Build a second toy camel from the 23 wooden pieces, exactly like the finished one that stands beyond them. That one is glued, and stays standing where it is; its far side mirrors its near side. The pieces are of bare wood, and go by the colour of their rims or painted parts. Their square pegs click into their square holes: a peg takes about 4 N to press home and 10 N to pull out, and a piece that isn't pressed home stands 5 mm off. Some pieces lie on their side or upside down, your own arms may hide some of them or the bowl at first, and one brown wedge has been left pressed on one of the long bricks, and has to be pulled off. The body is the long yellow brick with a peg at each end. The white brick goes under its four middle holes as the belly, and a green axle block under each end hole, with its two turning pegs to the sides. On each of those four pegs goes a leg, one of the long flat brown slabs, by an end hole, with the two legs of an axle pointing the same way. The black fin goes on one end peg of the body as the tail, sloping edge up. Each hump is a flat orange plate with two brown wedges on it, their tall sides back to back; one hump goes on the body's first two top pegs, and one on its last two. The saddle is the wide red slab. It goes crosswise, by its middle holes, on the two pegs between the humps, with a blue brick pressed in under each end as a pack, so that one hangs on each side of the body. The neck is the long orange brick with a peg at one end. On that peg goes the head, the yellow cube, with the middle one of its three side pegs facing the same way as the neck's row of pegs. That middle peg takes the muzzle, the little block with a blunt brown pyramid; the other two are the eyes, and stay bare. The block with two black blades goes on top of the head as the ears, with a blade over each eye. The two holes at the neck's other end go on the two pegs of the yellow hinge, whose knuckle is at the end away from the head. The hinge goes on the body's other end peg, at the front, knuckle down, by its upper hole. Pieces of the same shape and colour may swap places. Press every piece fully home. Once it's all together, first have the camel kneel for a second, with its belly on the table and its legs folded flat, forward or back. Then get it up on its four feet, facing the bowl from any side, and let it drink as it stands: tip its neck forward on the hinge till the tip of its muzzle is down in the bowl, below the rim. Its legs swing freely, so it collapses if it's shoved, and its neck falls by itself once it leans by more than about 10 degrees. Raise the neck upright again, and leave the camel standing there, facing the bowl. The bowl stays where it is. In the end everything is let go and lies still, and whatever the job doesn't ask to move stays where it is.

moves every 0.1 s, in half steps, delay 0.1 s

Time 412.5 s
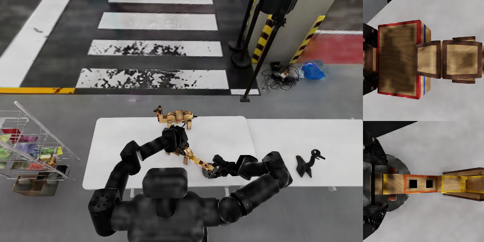C558 R559842358456586525549500587062e610709312 L512823384523597488549499587031e441739333

R506504500
R506502500
R506502500
R506502500
R504502500
R504502498
R504502498
R504502498
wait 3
R502502498500500500514 L498500502500500500514
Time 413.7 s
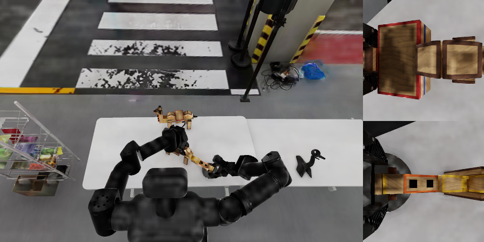C558 R559843358456586525549500587062e610710312 L512823384523597488549499587031e441739333

R502502498500500500514 L498500502500500500513
R498500500500500500511 L498500500500500500511
R490494507 L502496502500500500505
R488494507 L504496500
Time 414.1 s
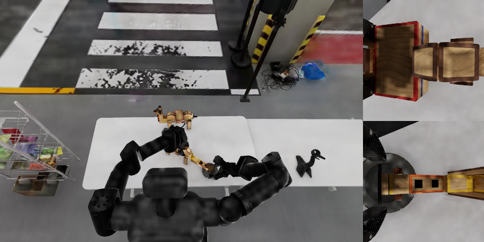C558 R561844357457587525549500587075e610710312 L512824384523597488549500587042e441739333

R490494507 L502496504
R494496504
R498498502
hold
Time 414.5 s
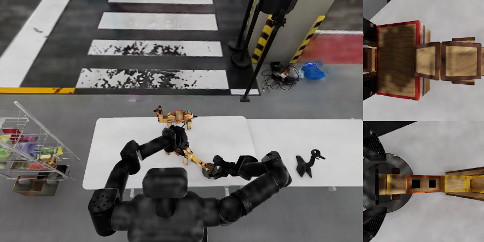C558 R560843358456586525549500587075e610710312 L512824385523597488549500587043e441738334

hold
hold
hold
hold
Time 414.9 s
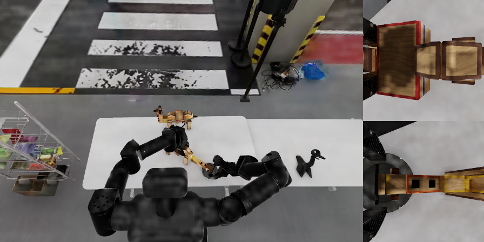C558 R560843358456586525549500587075e610710312 L512824385523597488549500587043e441738334

hold
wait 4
R500500500498500500495 L500500500500500500495
R500500502498502500495 L500500500500500500495
R500500502498500500494 L500500500500500500494
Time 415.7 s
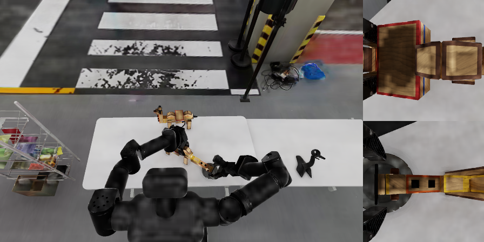C558 R559843358456586525549500587075e610710312 L512824385523597488549500587043e441737334

R500502500498500500494 L500500500500500500494
R502502500500500500494 L500500500500500500494
R502500500500500500494 L500500500500500500494
R502502498498502500494 L500500500500500500494
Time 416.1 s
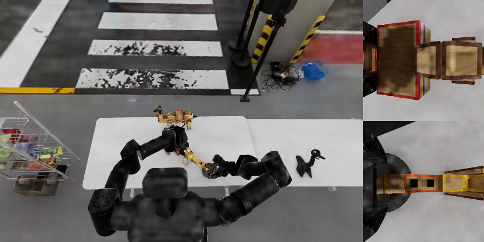C558 R559843359456586525549500587067e610710313 L512824385523597488549500587035e441737334

R502502498498502500494 L500500500500500500494
R500500498500500500494 L500500500500500500494
R500500500500500500494 L500500500500500500494
R500500500500500500495 L500500500500500500495
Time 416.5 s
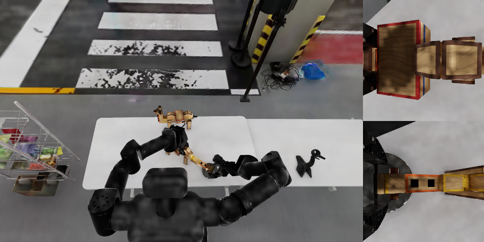C558 R559843358456586524550501587063e610710313 L512824385523597488549499587031e441737334

R502490498500500500507 L500500500500500500507
R502480498
R502474498
R500474500
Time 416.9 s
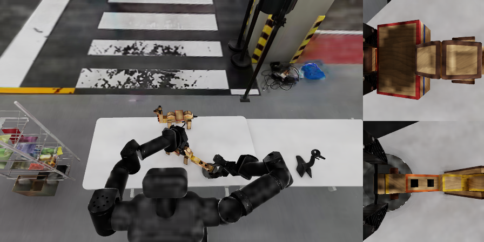C558 R560841358456587524550501587063e611708311 L512824385523597488549500587031e441737334

R498462500
R496450502
R490442507
R488442507
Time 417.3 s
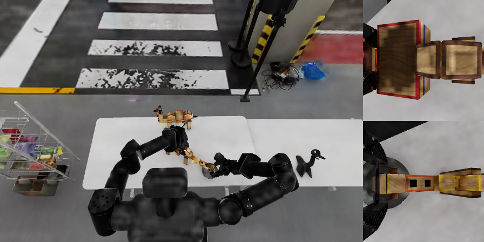C558 R560833358457587524550501587064e614704306 L512824385523597488549500587031e441737334

R485440511
R481442511
R477442516
R473442516
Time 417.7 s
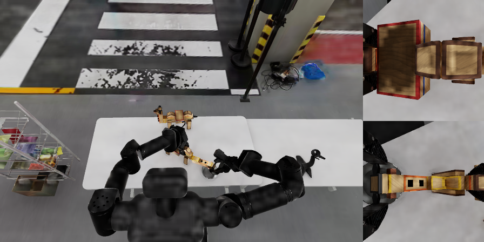C558 R558823359457587524550501587064e617700299 L512824385523597488549500587031e441737334

R469444518
R467446518
R463448520
R461448523
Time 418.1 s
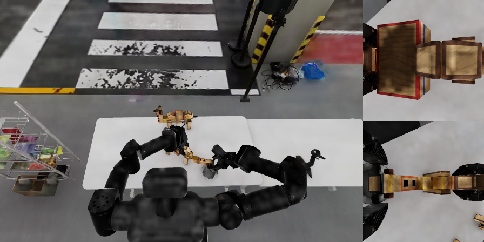C558 R554813362457587524550501586064e618697297 L512824385523597488549500587031e441737334

R457452525
R456454525
R454458525
R454462525 L504500498
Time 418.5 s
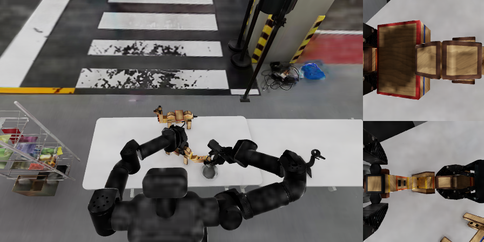C558 R546805366457587524550501586064e616693302 L512824385522597488549500587031e441737334

R454468525
R455474523
R471486514
R475490514
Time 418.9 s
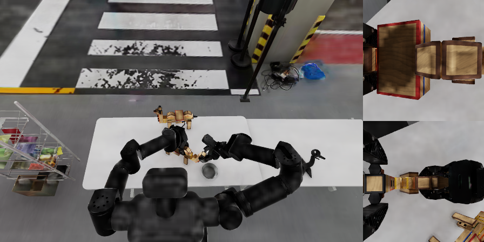C558 R538799371456587524550501587064e612689309 L512824385523597488549499587031e441737334

R473490514
R473490514
R483494509
R485496509
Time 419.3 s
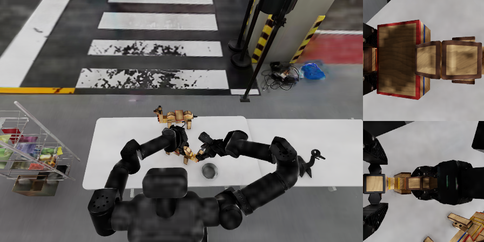C558 R534797373456587524550501587064e609687313 L512824385523597488549499587031e441737334

R485496509
R484496507
R486496507500500498500
R487496509
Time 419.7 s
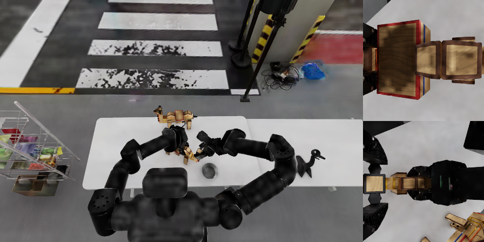C558 R531797374457587524550501587064e607686316 L512824385523597488549499587031e441737334

R485498509500498496500
R488498507
R494498502
hold
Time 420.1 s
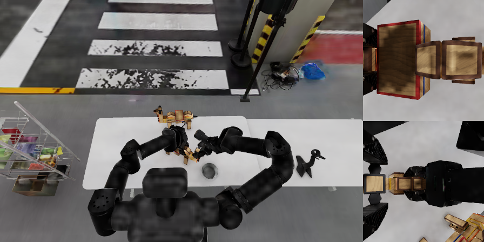C558 R529796376458588524549500587064e604685319 L512824385523597488549499587031e441737334

hold
hold
R500500502500500500519 L500500500500500500516
R500500502500500500519 L500500500500500500516
R500500500500500500515 L500500500500500500513
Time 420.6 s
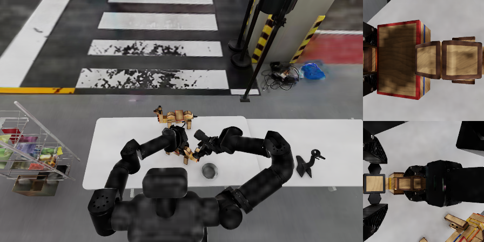C558 R529796376458588524549500587071e604685319 L512824385523597488549499587038e441737334

R500500500500500500506 L500500500500500500505
hold
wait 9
R504490496
R510482493
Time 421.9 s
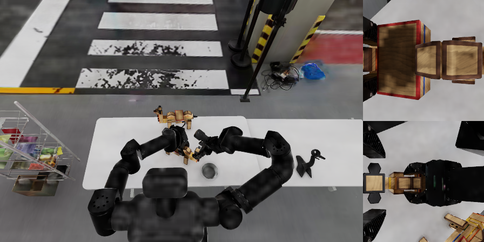C558 R529796376458588524549500587082e605684318 L512824385523597488549499587046e441737334

R513470491 L496488502
R517462491 L494476502
R521454491 L490464507e486510497
R527450490 L490456507e486510495
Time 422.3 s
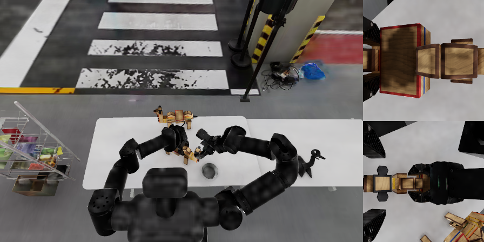C558 R532790374458588523549500587082e608683313 L511820385522597488549500587046e439737334

R544454495 L496460502
R558460498 L494462504
R552470501 L494468506
R552474503 L494468506
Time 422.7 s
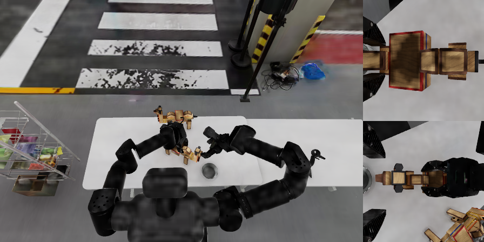C558 R540783373458588523549500587082e613683304 L510814386522597488549500587046e436737334

R562478504 L492466505
R557482506 L492470506
R553484509 L490462507
R553486507 L488454507
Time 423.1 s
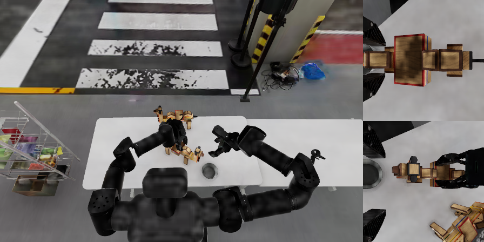C558 R553779373458588523549500587082e618690293 L508807387522597488549500587046e433735336

R532492506 L466450508
R508494503 L448454505
L444462506
L446470501
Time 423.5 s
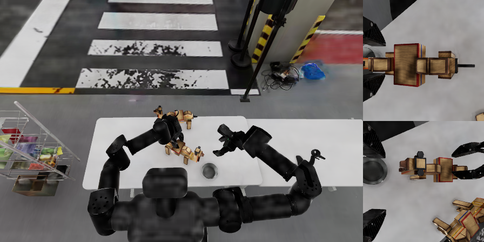C558 R558777374458588524549500587082e620695289 L500798388522597488549500587046e426732336

L446480497
L450486499
L464488496
L478494497
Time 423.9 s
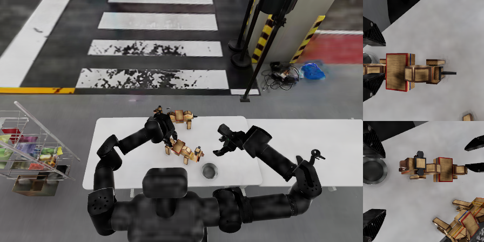C558 R558777374458588524549500587082e620695289 L490794388523597488549499587046e417731335

L480496497
L480498497
L480498499
L484498497
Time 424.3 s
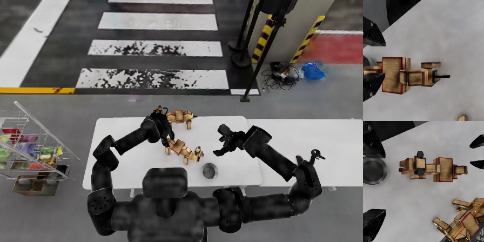C558 R558777374458588524549500587082e620695289 L486793388523597488549499587046e413731334

L486498497
L484498497
L486498497
L488500499
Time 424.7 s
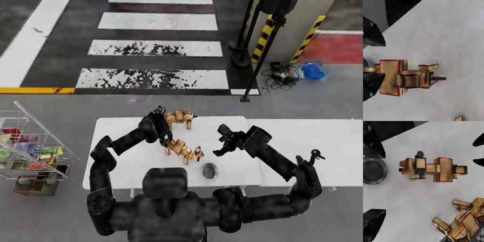C558 R558777374458588524549500587082e620695289 L483792387523597488549499587046e410731334

L494500498
hold
hold
hold
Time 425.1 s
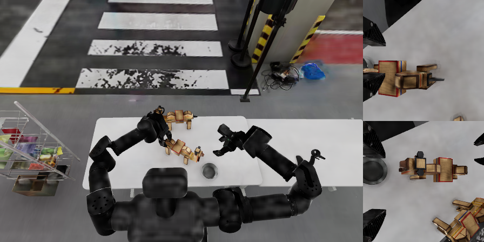C558 R558777374458588524549500587082e620695289 L482792387523597488549499587046e409731333

hold
hold
hold
hold
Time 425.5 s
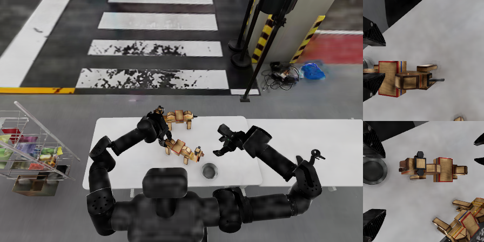C558 R558777374458588524549500587082e620695289 L482792387523597488549499587046e409731333

hold
hold
hold
hold
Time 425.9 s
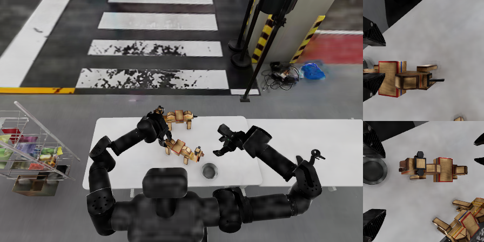C558 R558777374458588524549500587082e620695289 L482792387523597488549499587046e409731333

hold
hold
hold
hold
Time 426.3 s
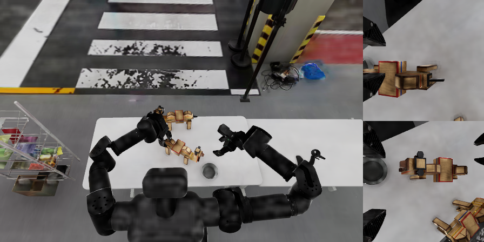C558 R558777374458588524549500587082e620695289 L482792387523597488549499587046e409731333

done
